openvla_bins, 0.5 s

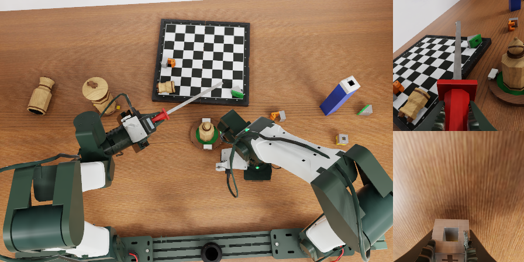R 170 98 886, 24 32 92, 6 -95 32, 24. L -100 -33 847, 79 -46 40, 50 87 2, 20. Camera 895, -1 -33 -94

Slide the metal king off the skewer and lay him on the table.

128 128 129 128 128 129 0 128 128 128 128 128 128 0
